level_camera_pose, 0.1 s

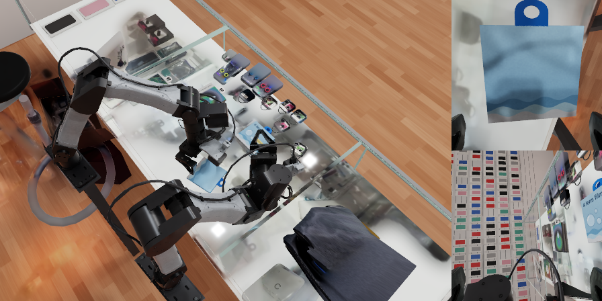R 94 911 560, -1 17 98, 4 98 -17, 98. L -78 1048 593, 9 97 -22, -56 -13 -82, 97. Camera 1099, 0 86 51, 100 0 0
R523728390499517598504598483098 L480762398509597478444487418097

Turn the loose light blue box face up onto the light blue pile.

L480767397511596476444486419098
